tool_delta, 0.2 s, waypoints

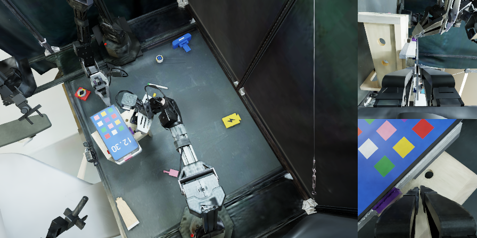R -186 882 269, -70 71 -5, 13 20 97, 0. L -281 873 335, 51 1 -86, 7 -100 3, 4. Camera 1037, 0 95 30, 100 0 0

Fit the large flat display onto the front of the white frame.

R498502499499500501500 L501502502500500498496
